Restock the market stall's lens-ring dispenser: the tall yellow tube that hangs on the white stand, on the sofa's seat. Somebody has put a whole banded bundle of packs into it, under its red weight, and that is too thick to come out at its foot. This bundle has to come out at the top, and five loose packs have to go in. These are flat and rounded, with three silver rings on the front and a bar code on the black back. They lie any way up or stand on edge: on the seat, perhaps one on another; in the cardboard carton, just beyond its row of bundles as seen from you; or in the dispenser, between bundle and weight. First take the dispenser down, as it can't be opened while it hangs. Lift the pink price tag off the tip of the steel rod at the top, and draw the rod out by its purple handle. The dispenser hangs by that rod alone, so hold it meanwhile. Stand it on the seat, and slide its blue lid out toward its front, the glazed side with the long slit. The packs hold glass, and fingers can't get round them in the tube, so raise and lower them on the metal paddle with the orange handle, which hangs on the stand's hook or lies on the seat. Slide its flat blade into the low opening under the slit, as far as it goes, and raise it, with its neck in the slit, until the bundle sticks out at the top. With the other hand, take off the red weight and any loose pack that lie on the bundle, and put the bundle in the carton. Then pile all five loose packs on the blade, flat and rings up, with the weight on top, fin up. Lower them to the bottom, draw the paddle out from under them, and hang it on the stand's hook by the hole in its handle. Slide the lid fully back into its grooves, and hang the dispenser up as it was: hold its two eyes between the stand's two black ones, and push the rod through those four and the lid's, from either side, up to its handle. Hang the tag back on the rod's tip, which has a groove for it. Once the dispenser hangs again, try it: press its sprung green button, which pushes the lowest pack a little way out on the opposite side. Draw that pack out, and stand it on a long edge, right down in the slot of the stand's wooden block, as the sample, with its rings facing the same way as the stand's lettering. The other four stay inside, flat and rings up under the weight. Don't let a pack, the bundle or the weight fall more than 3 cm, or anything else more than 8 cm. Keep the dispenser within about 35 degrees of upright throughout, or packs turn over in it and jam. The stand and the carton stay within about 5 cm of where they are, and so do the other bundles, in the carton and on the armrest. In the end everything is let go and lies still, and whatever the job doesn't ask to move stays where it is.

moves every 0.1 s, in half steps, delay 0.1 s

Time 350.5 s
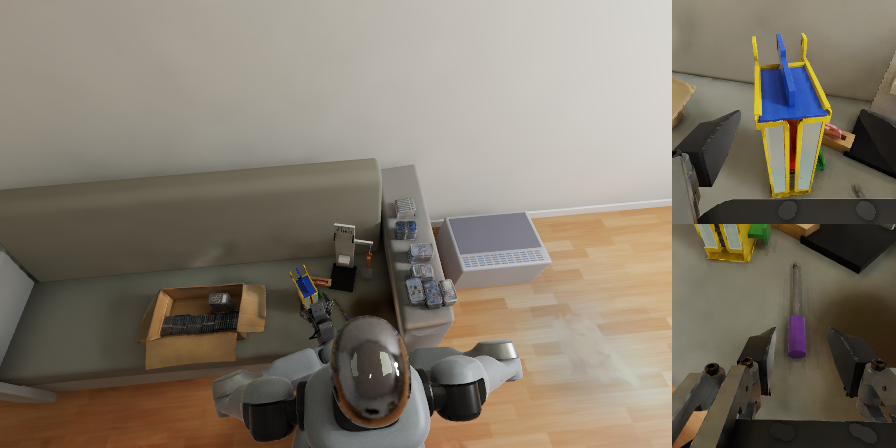C556 R512871366454557568583500556041e623783308 L470836385466533588593500536092e415798285

hold
R490522514496502499494 L494510513503490501500
R481544528492504496494 L484520525503478503500
R480544537496504495495 L479524531501480502500e561538474
R485538535499504496500 L476524528501488502500
R491532527 L476518528501494502500
R494524524 L482514528e522514477
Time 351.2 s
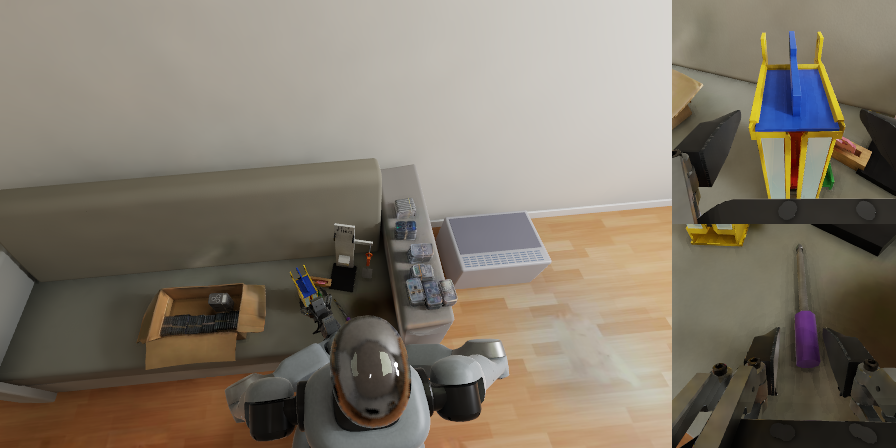C556 R507882372457561566584501554035e616788310 L466841392455531584588500547092e424804282

R500512517 L483508530e527516469
R502502512 L480516522
R501498508500500500466 L488508515
R500498506500500500466 L496502506e510504492
R501498504500500500478 Le509504490
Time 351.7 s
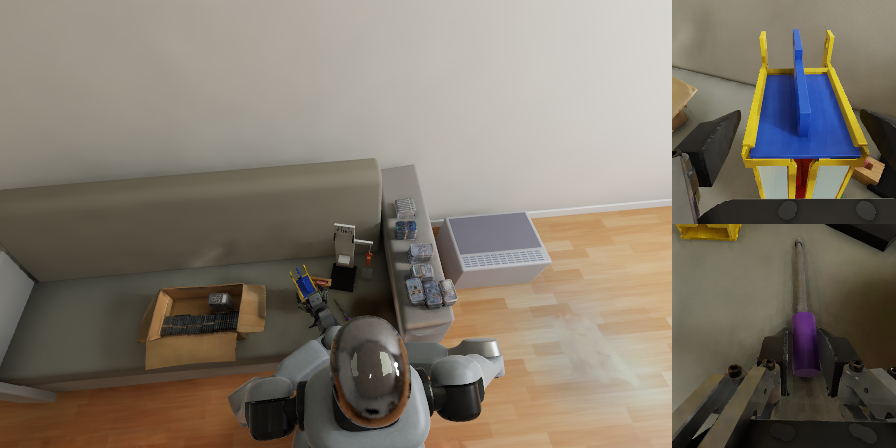C556 R507883374458562566584500554018e614789311 L463842397455531584588500547092e427805279

R503500501500500500484
R503500501500500500484
R501500502500500500484
L503500501500500500460
L503500501500500500460
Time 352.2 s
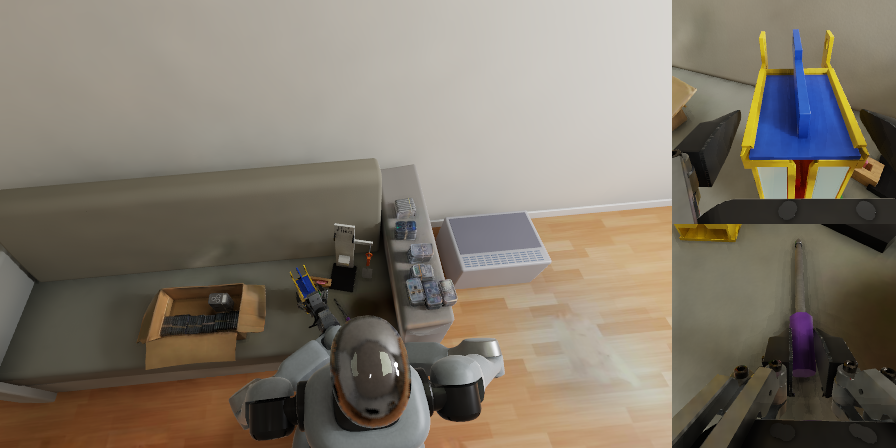C556 R507883374458562566584500554018e614789311 L463842397455531584588500547081e428806278

L500500500500500500460
L500500500500500500460
L500500500500500500460
L500500500500500500460
hold
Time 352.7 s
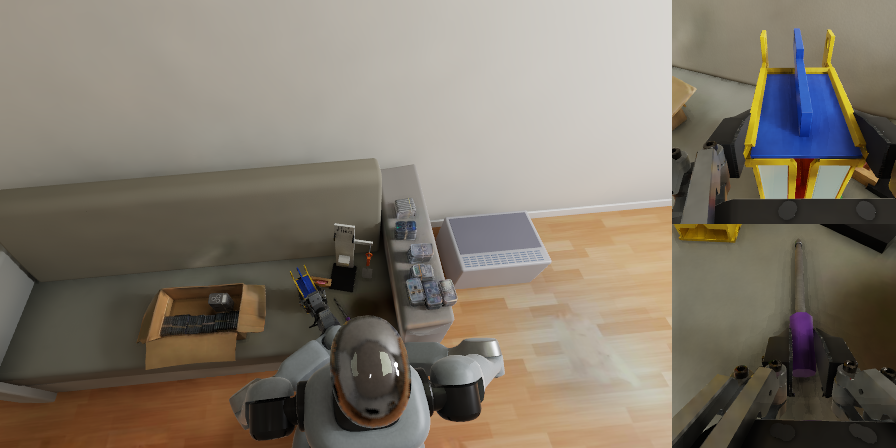C556 R507883374458562566584500554018e617787311 L463842397455531584588500548069e429806278

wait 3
R506462498
R510424498
R522388509503504508490 Le520510474
R535372515505506515490 Le526512467
R545368524505504513490
R540364528504500511490
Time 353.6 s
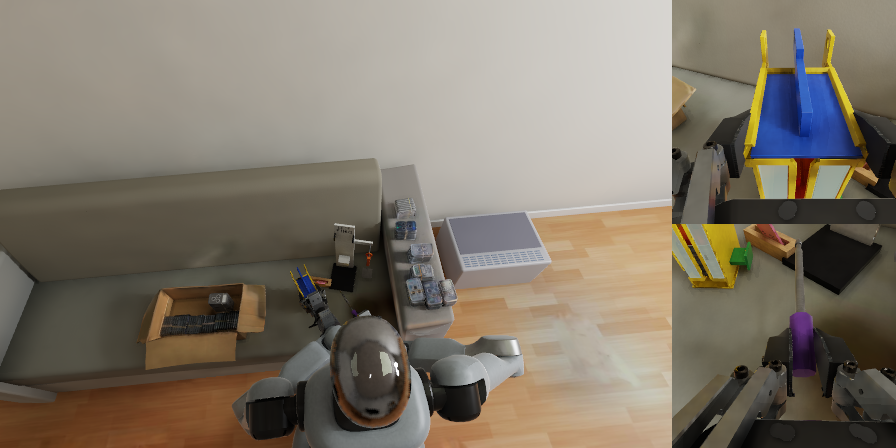C556 R516859377457559569586504551018e629775310 L463843397455531584588500548069e431807274

R520358537505488509490 L501472497
R508362544504478505490 L502442493500502500490e517508460
R498362558504468499490 L506406494504510499490e507504449
R492364567502460495490 L510388492503516497490
R515376582502456493490 L526388501504524499490
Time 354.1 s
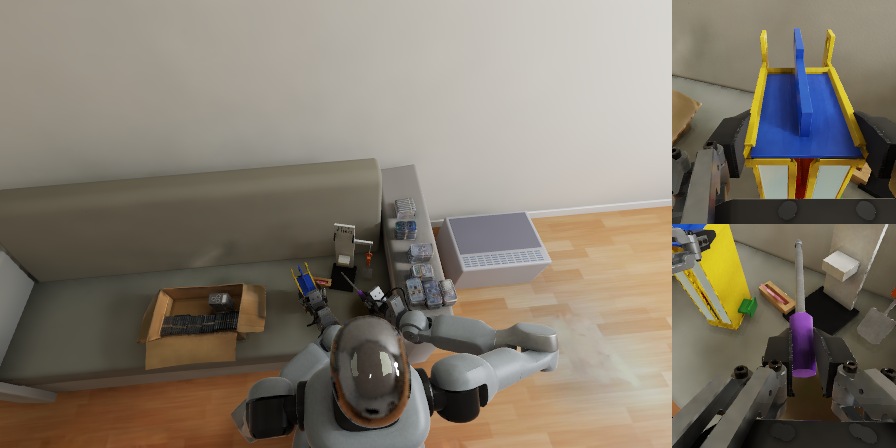C556 R518826388441558556571506570018e641754312 L464829395461533586591502541069e430807270

R541392594500452489490 L542394510506530498490e473488484
R582426608496454484490 L563428522506536498490e478490497
R601448614494456483490 L570456530504538499490
R617470617491458482490 L575478537503540501490
R615474616492458484490 L578480540504540499490
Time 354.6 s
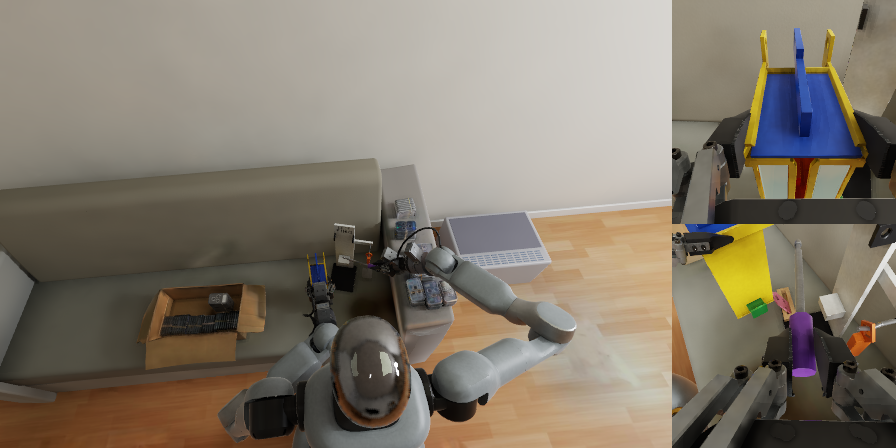C556 R534808408429568520531505595018e641742321 L482816400492532594600500508069e421803272

R582504619507476508490 L571490544502534499490
R543528623521494533490 L563494550503530501490
R526544559508500521490 L547498553503524501490
R516524520 L534500552503518501490
R502498506 L514498533503508501490
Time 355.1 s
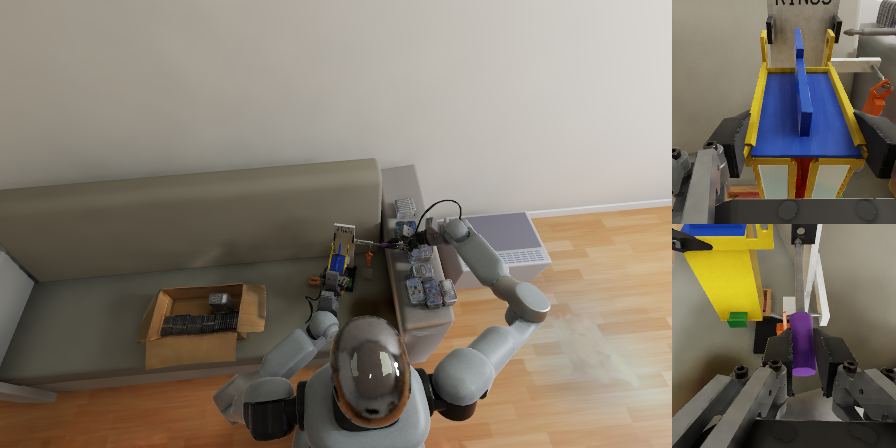C556 R546810428420558516519500598018e633745333 L498817411518532593598500481069e417800282

R496500499 L503494514
R496500499 L501492504
L501488504
L501488504
L502488506
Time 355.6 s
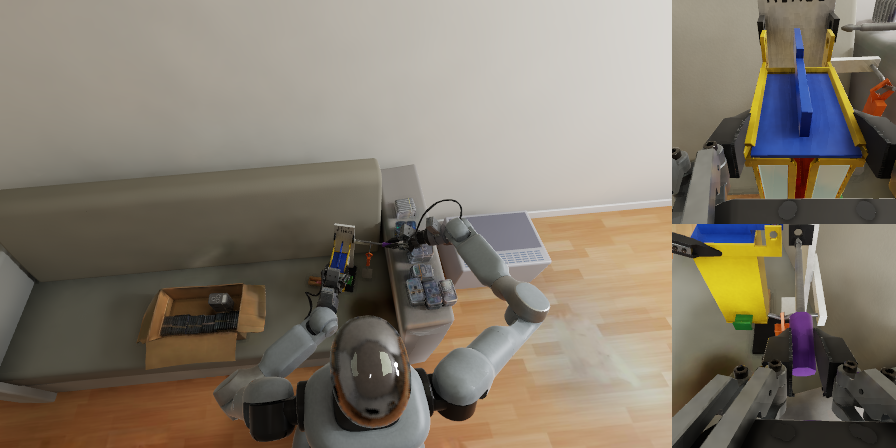C556 R545810428420558515519500598018e632745333 L499817412518532593598501480069e418800284

L501490504
L501494502
hold
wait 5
R501500502500498500490 L503500501500496500490
R501498504500496500490 L507500502500492500490
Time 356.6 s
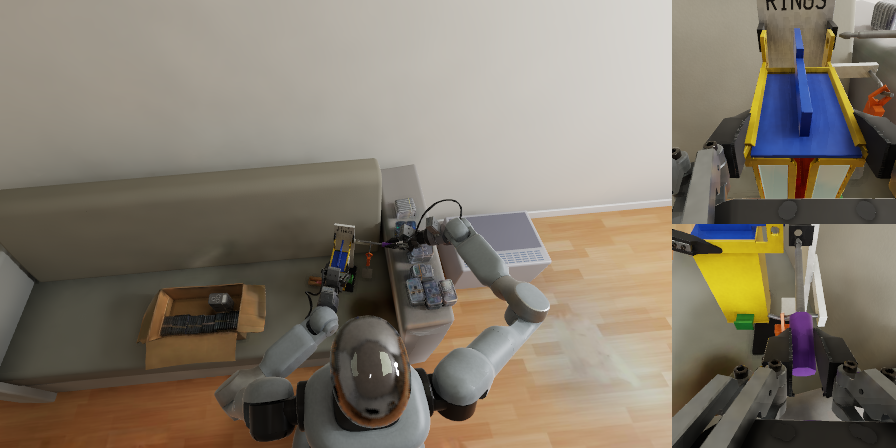C556 R545810428420558515518500598018e632745334 L499815413517531593598500482069e419801284

R503498508500494500490 L506502506
R505496509 L504506511
R505500507 L501504515
R505500502 L502502516
L502502516
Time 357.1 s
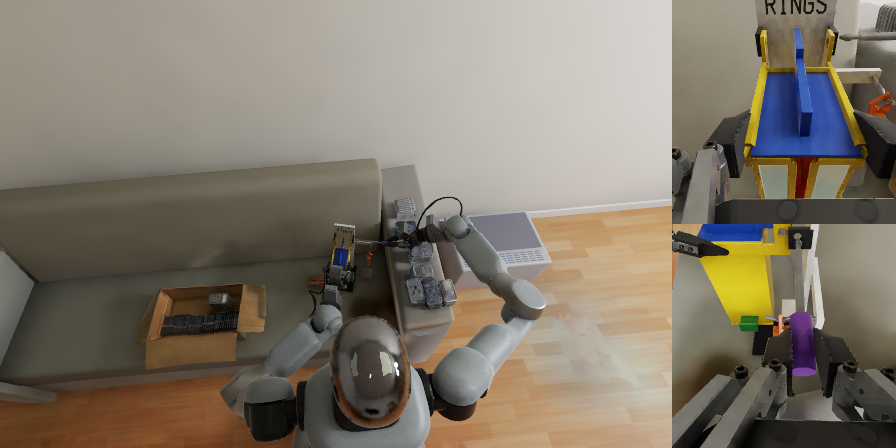C556 R545809429419557513516500599018e631745336 L500815415516531594599500483069e422802286

L500502517
L500502517
L500502517
L500502511
L498500507
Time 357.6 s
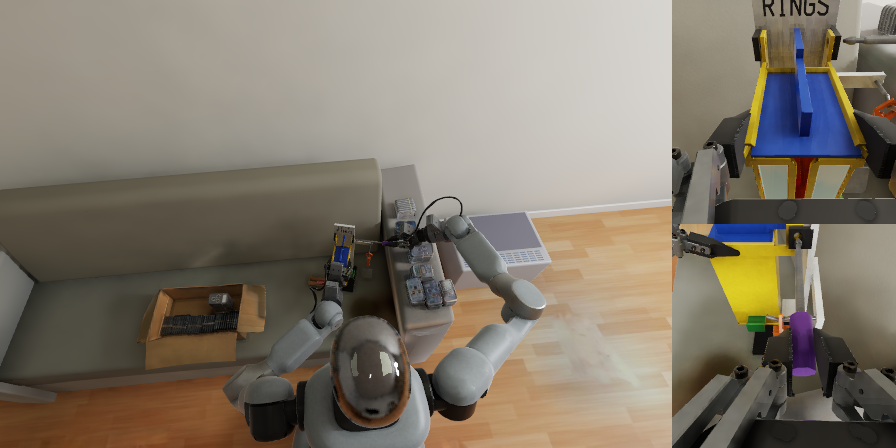C556 R545809429419557513516500599018e630745336 L501816419516531594599500483069e423802289

hold
hold
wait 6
R492502501
R485502501 L498500501
R482500502
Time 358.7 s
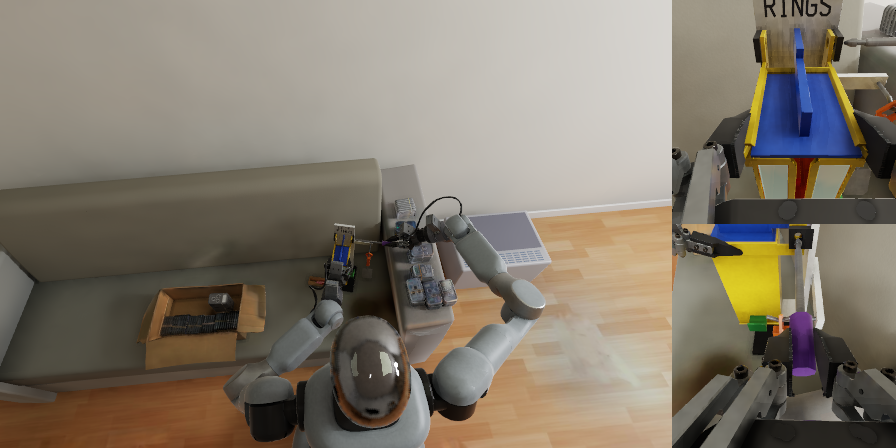C556 R544810430419557513516500599018e630745336 L501816419515531594599500484069e424802289

R482500502
R482500502
R482500502
R478500504
R475500503
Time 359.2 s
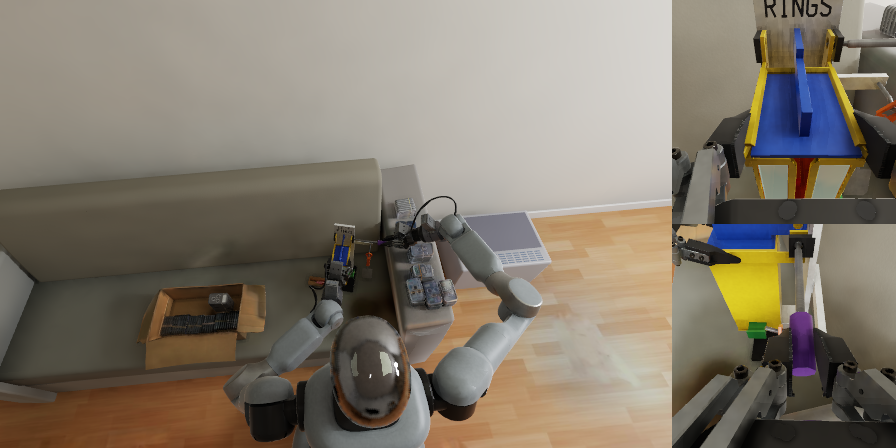C556 R539810430419557513516500599018e628746338 L501816419515531594599500484069e424802289

R474500503
R474500503
R475500503
R478500504
R480500503
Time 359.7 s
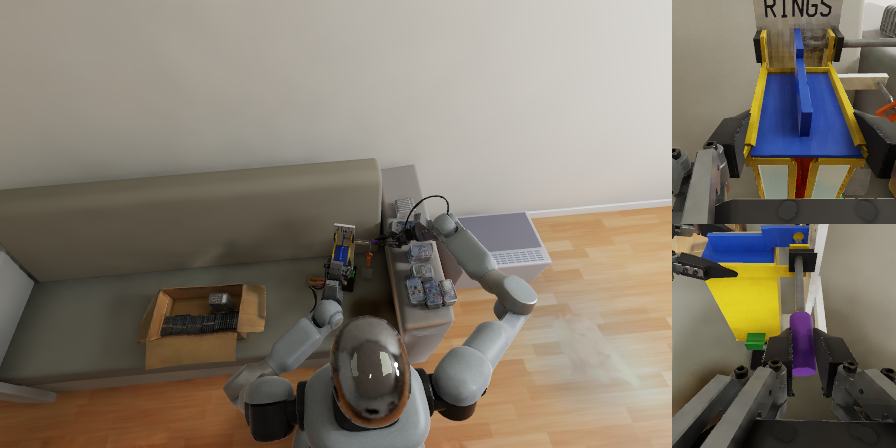C556 R533810431419557513516500599018e626747340 L501816419515531594599500484069e423802289

R480500503
R480502503 Le491494505
R478500504 Le491494505
R488500502
hold
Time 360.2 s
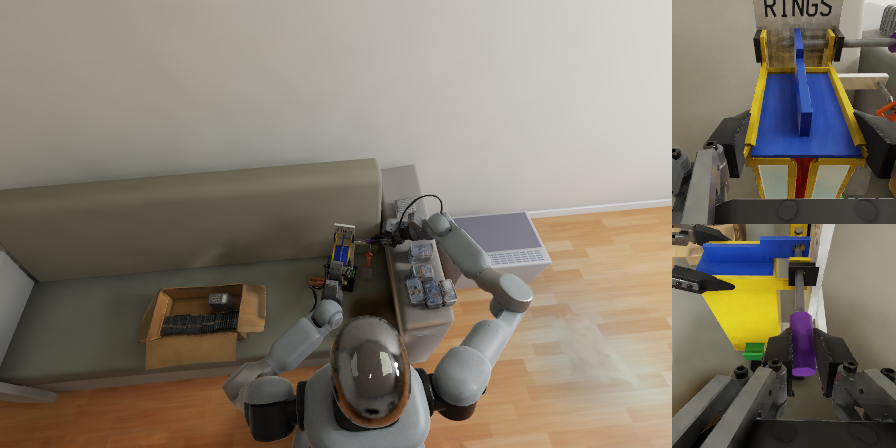C556 R528809432419557513516500599018e624747341 L501816419515532594599500484069e423802290

hold
hold
hold
hold
R492500501
R484500502
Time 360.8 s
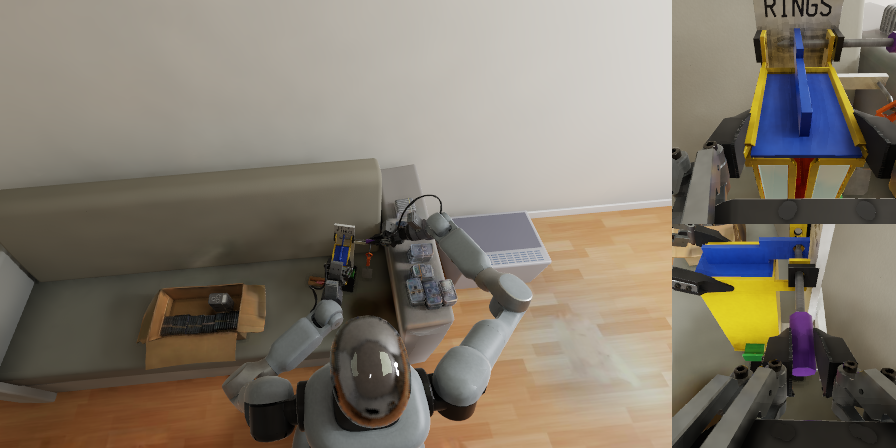C556 R528810432419558513516500599018e624747342 L501816419515531594599500484069e423801290

R477500502
R477500502
R477500502
R477498502
R475498503
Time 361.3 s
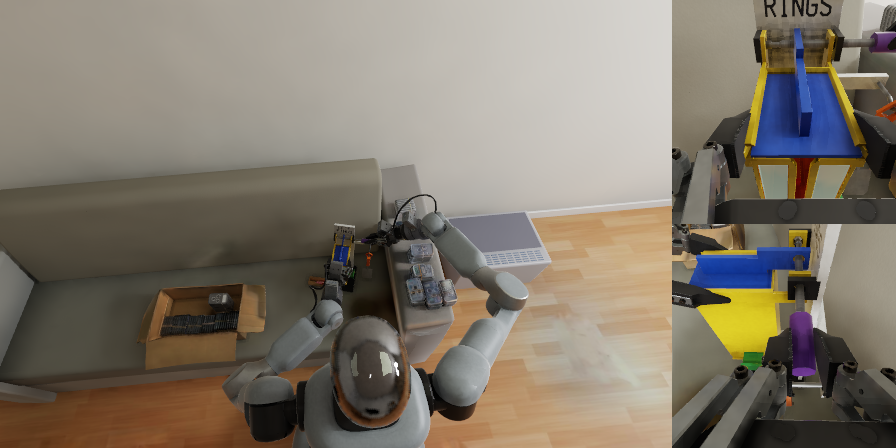C556 R523810433419558513516500599018e622748344 L501816419515531594599500484069e423801290

R474500503
R474500503
R475500503
R480500503
R484500502
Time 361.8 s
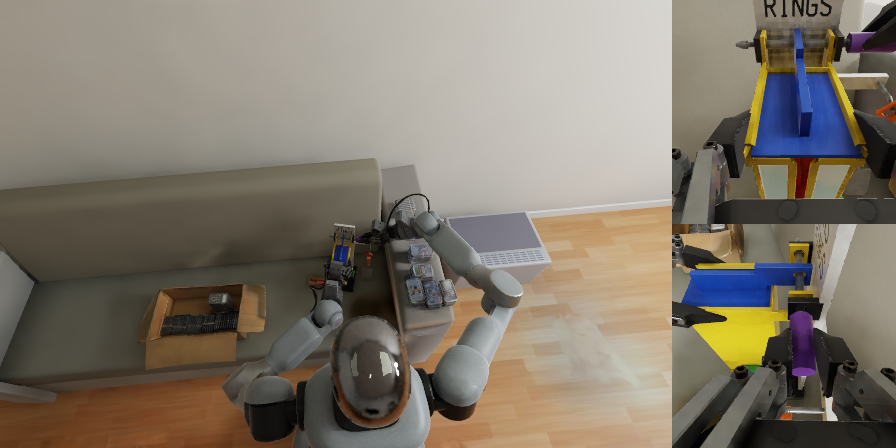C556 R517810434419558513516500599018e619748345 L501816419515531594599500484069e423801290

R492500501
hold
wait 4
L500504500
R499502498 L500506500
R499502498500498500521 L500506500500500500522
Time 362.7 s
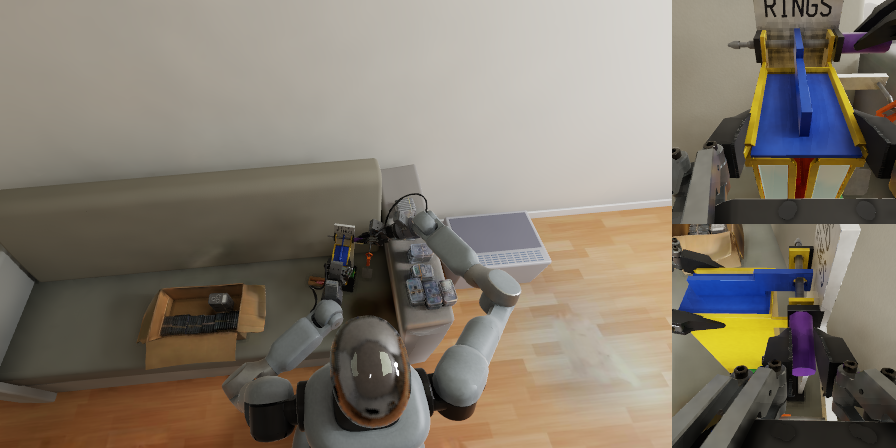C556 R516810434419558513516500599018e618749346 L501816419515531594599500484069e423801290

R500502500500498500521 L500504500500500500522
R500502500500500500518 L499506498498500501519
R501500502502500499506 L501512496498502501506
L502510495
L502510495
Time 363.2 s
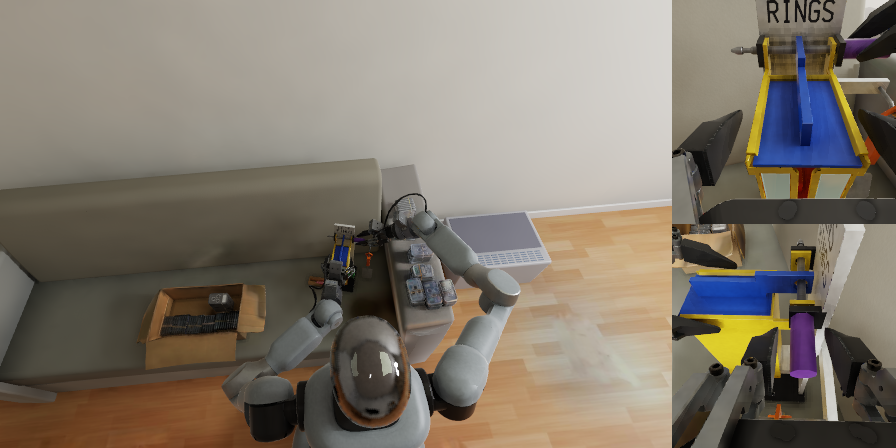C556 R516810434419558512515500599038e618749346 L500815420515530594599500484090e422801290

L503508497
L503506497
L504504499
L502504499
hold
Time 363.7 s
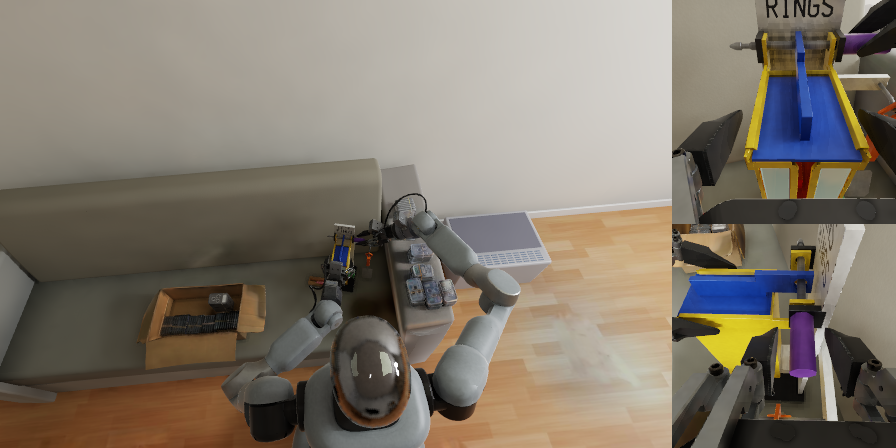C556 R516810434419558512515500599038e619748345 L500816419516531594599500484090e421801289

hold
R514474497 L495490468
R528448494 L490480438
R535458468511508490500 L492458433501516504500
R532482437522514479500 L495440444505530509500
R507524395522518473462 L487426481510546516500
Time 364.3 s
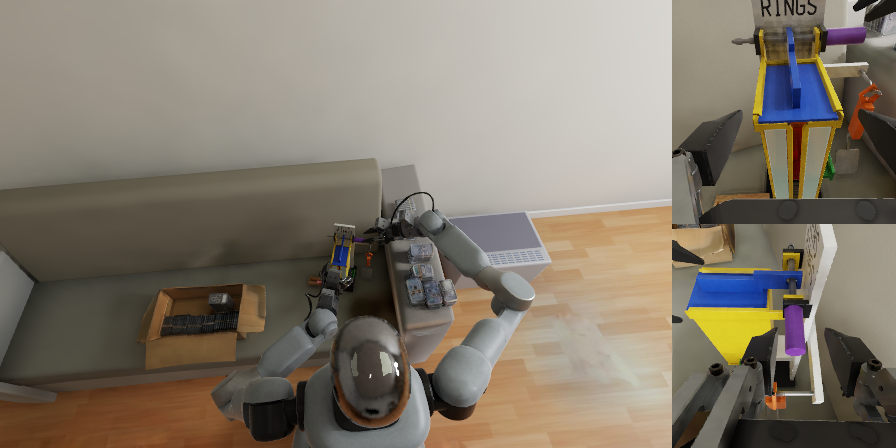C556 R525803431426563524523490597038e627745339 L498811407524531592596504473090e410794285

R483554378519524472462 L491422512511560519500
R462578390514514474475 L451440530508556529500
R459586421513504476494 L430470530500554536500
R466588459516494475500 L396514531494544541474
R474592475518486472500 L377544532491536546474
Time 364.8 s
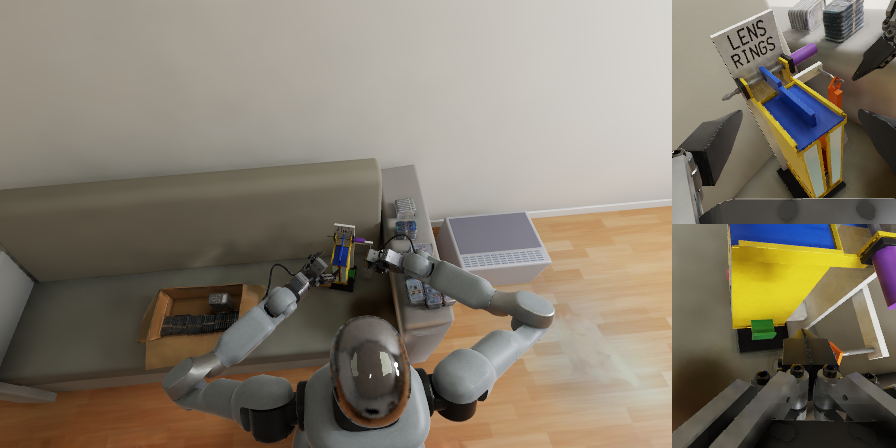C556 R522822413448573545529465589000e634747330 L488802410559542568564526428083e389770290

R481592488519486472500e463512539 L396582525487534539483
R485596488518486472500e459512540 L418590528487534528500
R488596490519486470500 L444608522488532519500
R489594493519486470500 L460610525488530513500
R490560489509492484500 L469616520487530511500
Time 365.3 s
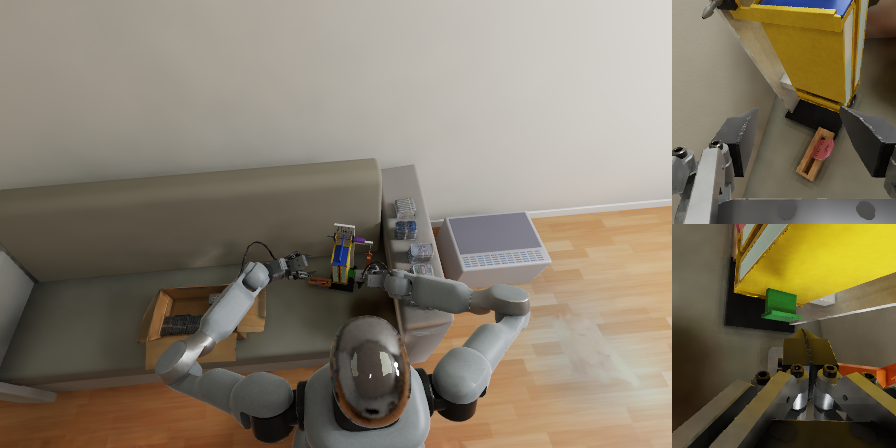C556 R518844412461575554505443582000e626751338 L472826413566564540528528408065e389763302

R498524494 L466612523489528510500
Re497488510 L463614522487528511500
Re496484512 L463614522487528511500
R497498499 L461614523488528513500
R497500497 L459616521488528513500
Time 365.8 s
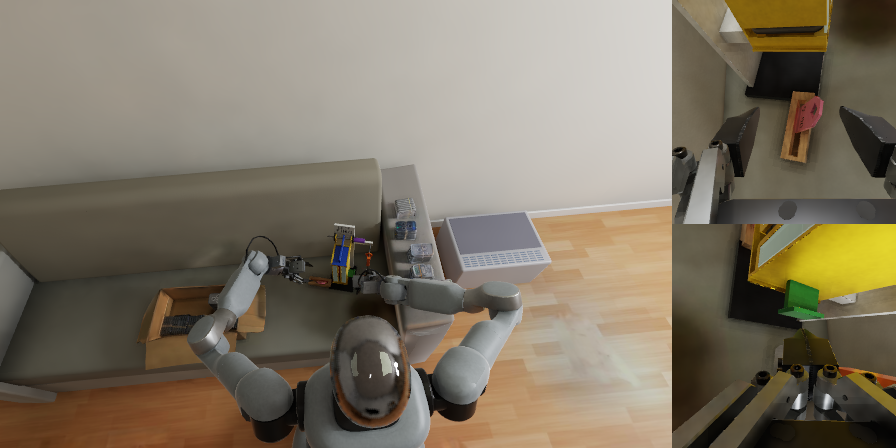C556 R518847412463575554504443582000e622752341 L468855415568572511495519402065e404768320

R497500497 L466568519492512507500
L466524512496496506500
L479502506
L499496504
L501496502
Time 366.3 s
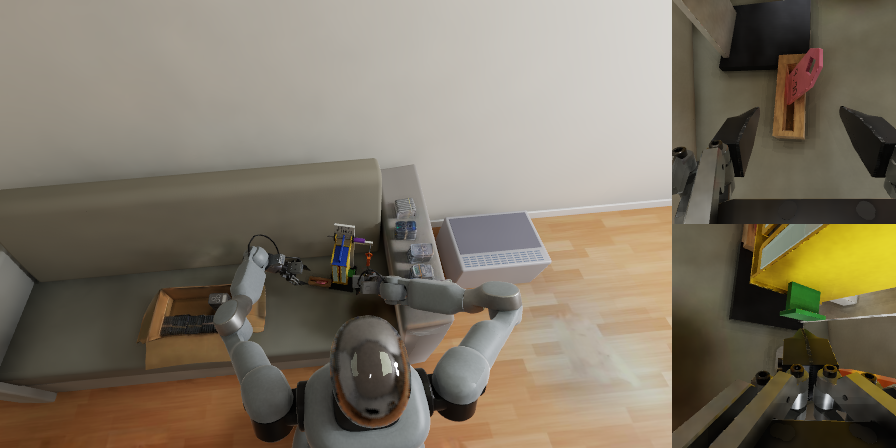C556 R517847411462575554504443582000e622752341 L464864417566575505490515402065e417770331

L501496502
hold
hold
hold
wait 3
L509512497516502498486
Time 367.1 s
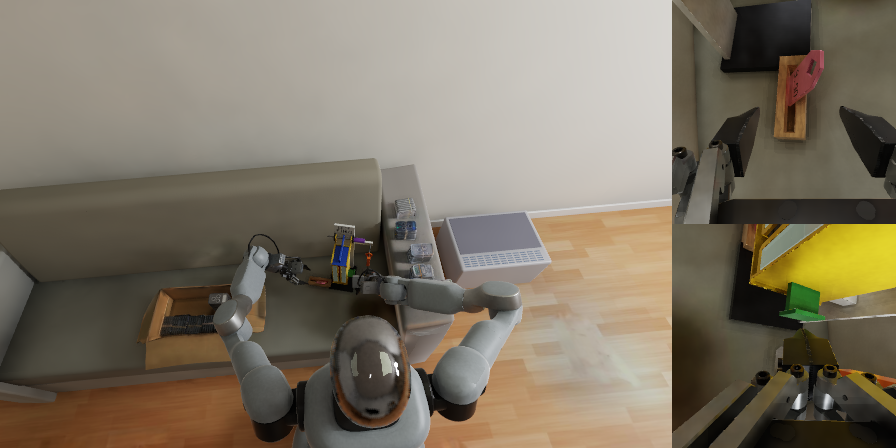C556 R517847411462575554504443582000e622752341 L464864418566575505489516402065e415770329

L518522491535506498486
L528530471537510497480
L539524473537510495487
L541522483526508495492
L536526487516506496500
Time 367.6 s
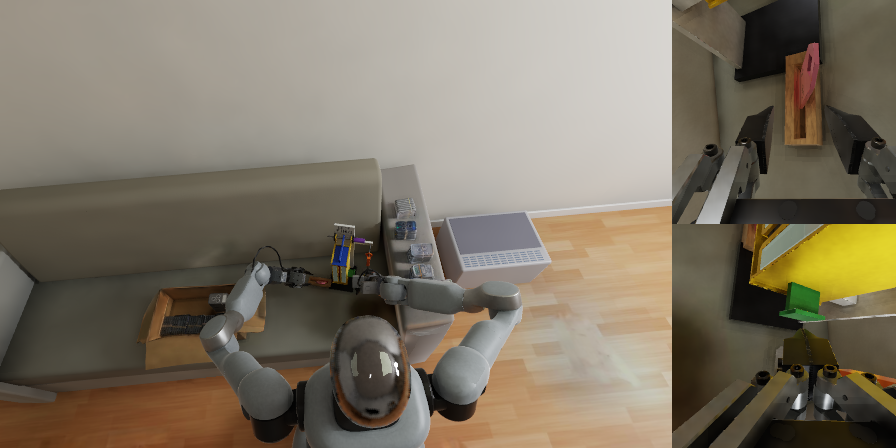C556 R517847411462575554504443582000e622752341 L468870416568569525486545412041e407774320

L530522500508502499500
L528520501
L516512503
L502508499
L497504497498500501460
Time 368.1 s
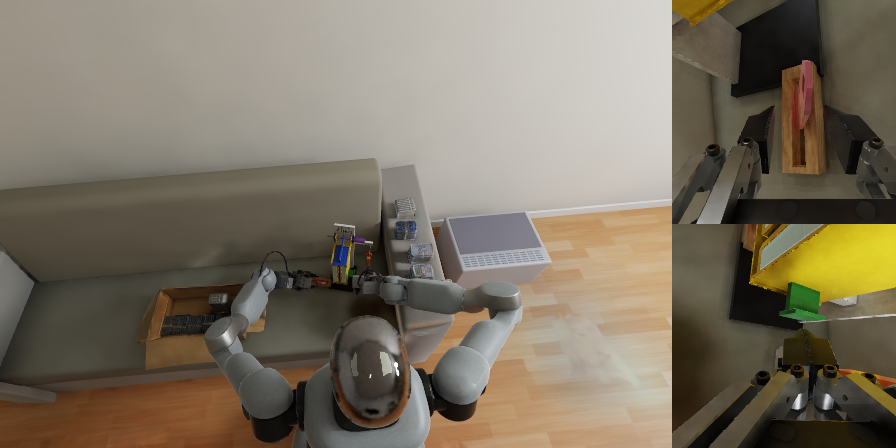C556 R517847411462575554504443582000e622752341 L473873417568568527485549414041e409776319

L501504497499500498460
L502502499499500498473
L502502499500500500493
hold
hold
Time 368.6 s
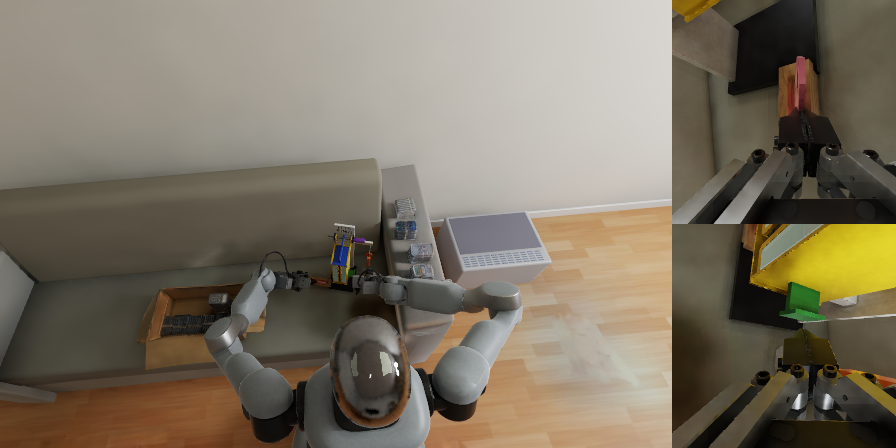C556 R517847411462575554504443582000e622752341 L473873416568568526485549414003e408776318

hold
L500478489
L498456477499498498498
L496426476487488481498
L497406480474478465498
L488402490470470458498
L484408491467466457498
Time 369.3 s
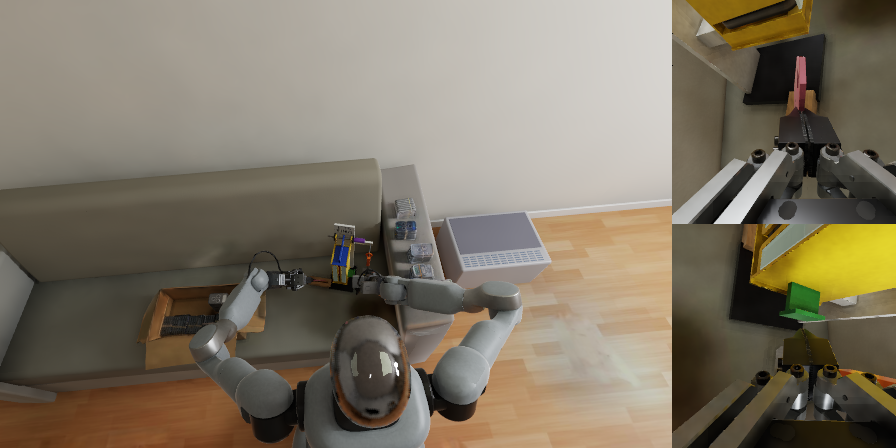C556 R517847411462575554504443582000e622752341 L471855412577557528509534406003e399773310

L490412497466464459498
L495410504465462462498
L504410511464458466498e475498448
L508414516464456471498e477498449
L521412522465454474498
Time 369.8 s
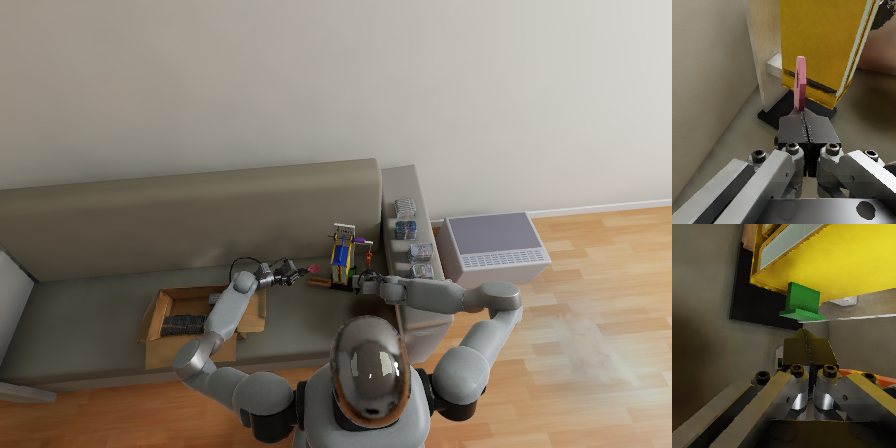C556 R517847411462575554504443582000e622752341 L468833414579543543551491415003e392771299

L523414528465452479498
L527412528465454481498
L528416530464454483498
L532428535470454500498
L540440539474456516498
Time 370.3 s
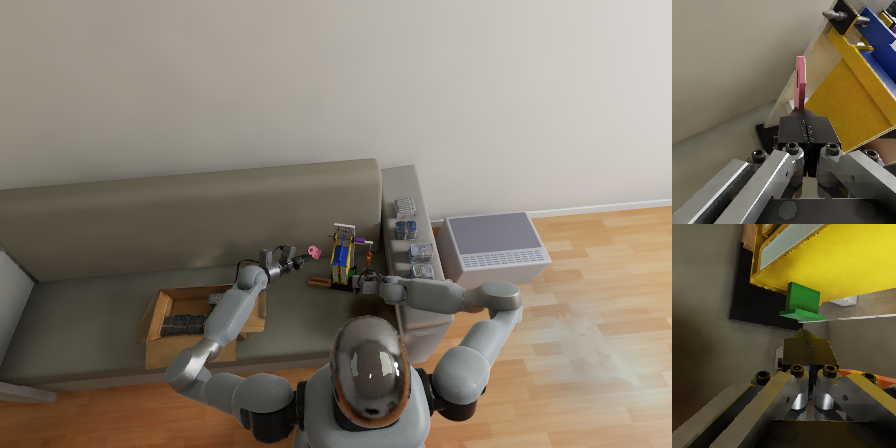C556 R517847411462575554504443582000e622752341 L471817424558554561582461457003e392770299

L549458535483468534498e536490593
L541476536488476549498e531444625
L539492532491482557498
L539500531493486556498
L519504518495492532498e543458578
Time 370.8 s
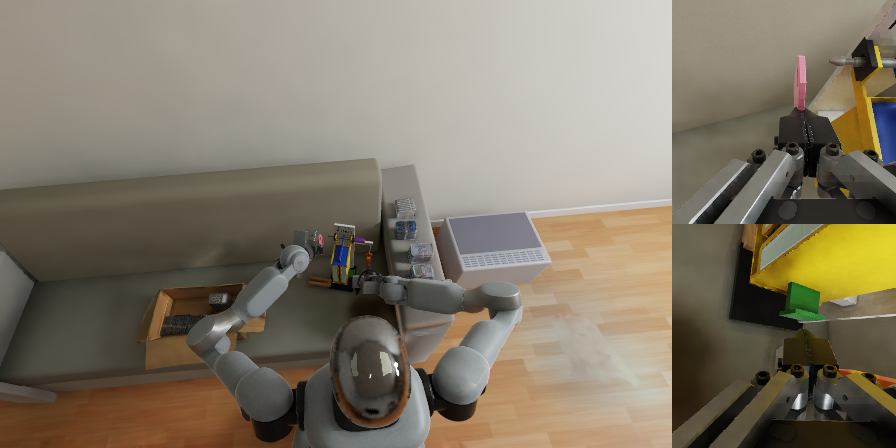C556 R517847411462575554504443582000e622752341 L481813432514577562598497483003e402766321

L502498510499498509498e509478524
L486502507
L495500504
hold
hold
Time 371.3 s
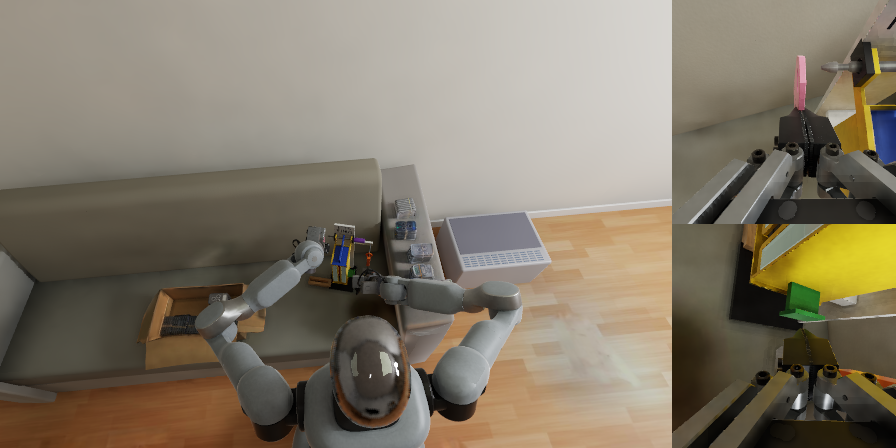C556 R517847411462575554504443582000e622752341 L481813433510578562599501483003e407762329

hold
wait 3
L505506509
L510510516499502498498
L515512518e504468522
L514510516498502501498e503458525
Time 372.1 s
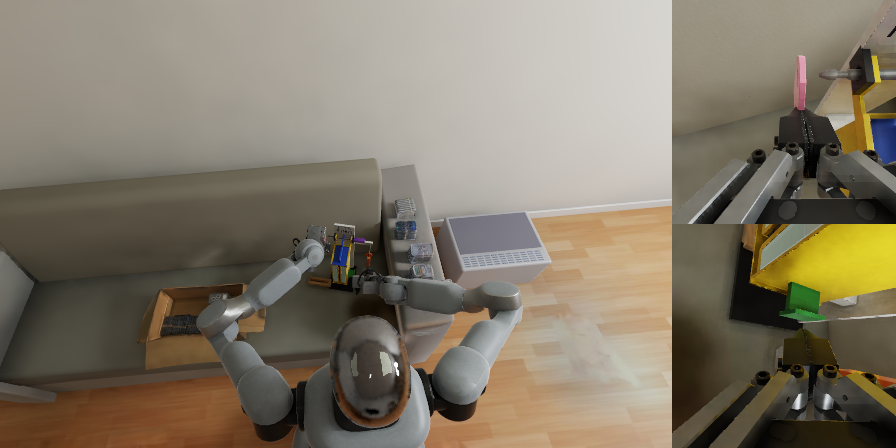C556 R517847411462575554504443582000e622752341 L483815436512578561598499483003e408761330

L514502508
L517502500
L522502496e504472516
L524502496e503460520
L521496499
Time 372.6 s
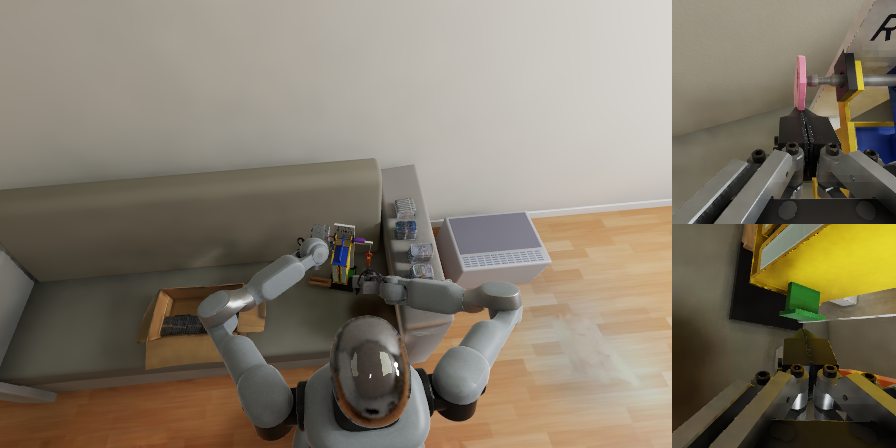C556 R517847411462575554504443582000e622752341 L487815436511579561598499482003e409754335

L522500496
L516502496e503482509
L508502497e498480507
L503502497
hold
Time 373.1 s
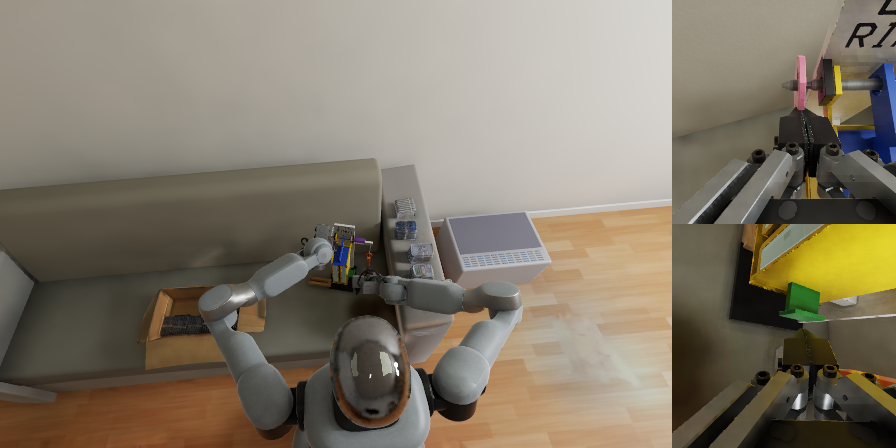C556 R517847411462575554504443582000e622752341 L490815436512578561598499482003e410750337

hold
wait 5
L504502499
L505504496
L505510496e498476507
L504512499e497468510
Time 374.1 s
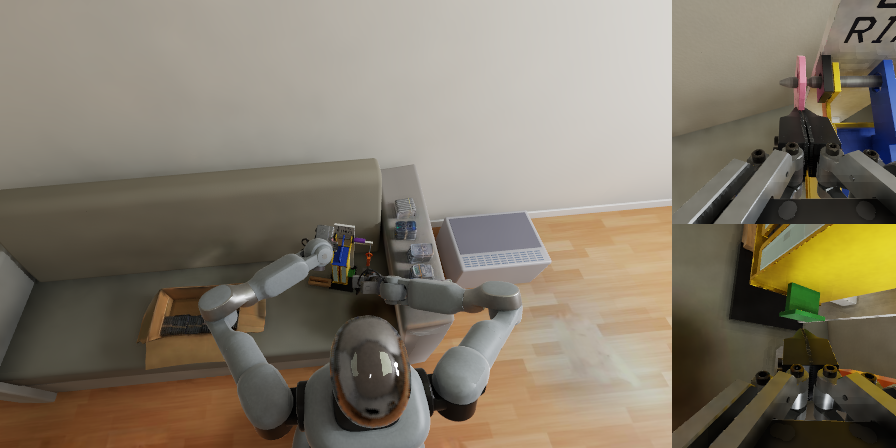C556 R517847411462575554504443582000e622752341 L490816435512578561598499482004e410749337

L500506500
L500506500
L499506498
L499506498
L500506500
L500506500
L499506498
L499506498
L499506498
L499504498
L499504498
L499506498
L499506498
L499504498
L499504498
L499504498500502500514
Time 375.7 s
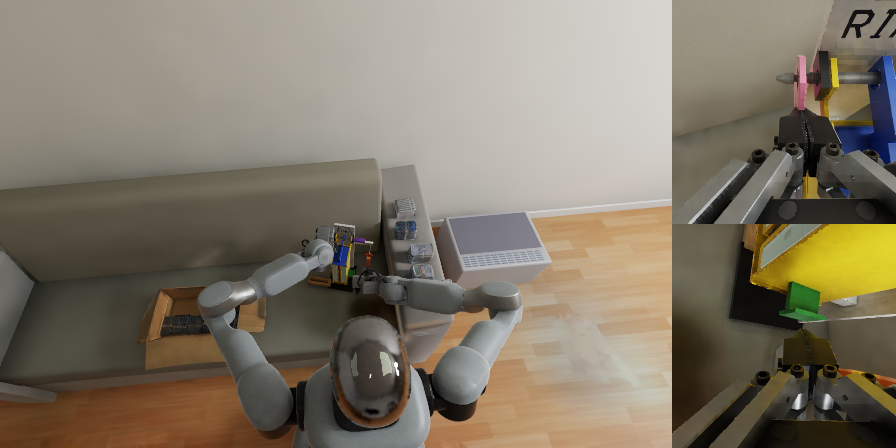C556 R517847411462575554504443582000e622752341 L490816435512578561598499482004e410746338

L499504498500502500514
L496502501501500502510
L499496503
L501496502
L503498501
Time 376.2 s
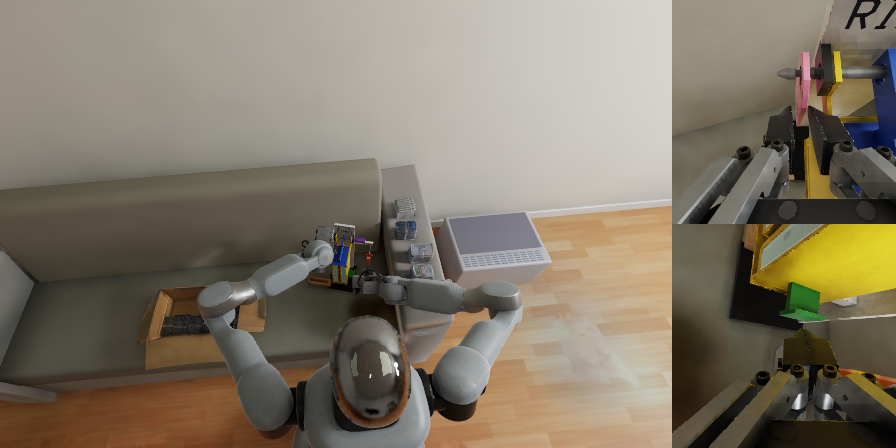C556 R517847411462575554504443582000e622752341 L490817435511578561598500482016e409746338

hold
hold
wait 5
L497480486
L496462472
L473458461506516498500
